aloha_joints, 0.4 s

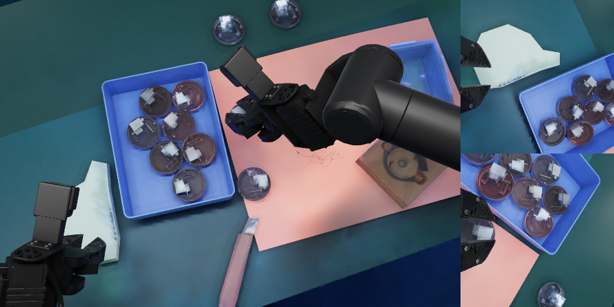R joints -79 -35 87 -100 -98 52 -24, 486 4 91, 31 39 -86, 77 -63 -1, 26. L joints -36 104 -54 -158 129 28 56, 236 249 141, 33 -6 -94, -17 -98 0, 25. Camera 148 18 1046, 26 0 -97, 1 -100 0
[-0.631, 1.808, -0.940, -2.751, 2.253, 0.492, 0.971, 0.23, -1.372, -0.619, 1.517, -1.740, -1.708, 0.910, -0.416, 0.24]

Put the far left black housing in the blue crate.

[-0.631, 1.808, -0.940, -2.751, 2.253, 0.492, 0.971, 0.24, -1.368, -0.499, 1.384, -1.822, -1.996, 0.981, -0.772, 0.00]
